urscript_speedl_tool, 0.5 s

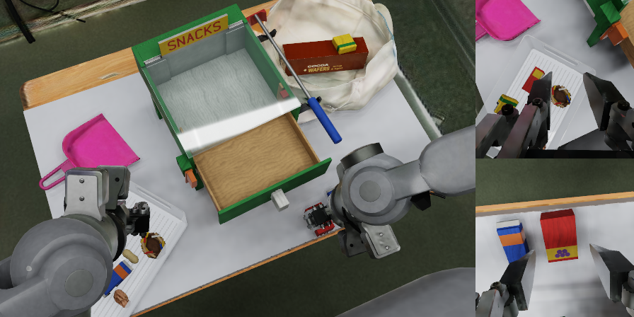R 164 924 268, -8 98 17, -92 0 -40, 53. L -165 758 238, 3 87 50, 100 0 -5, 30. Camera 979, 0 92 39, 100 0 0

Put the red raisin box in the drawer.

speedl(in_tool([0.011, 0.001, 0.061, 0.00, 0.01, -0.01]), a=5) # right
rq_move(107) # right
speedl(in_tool([0.000, 0.000, 0.000, 0.00, 0.00, 0.00]), a=5) # left
rq_move(165) # left
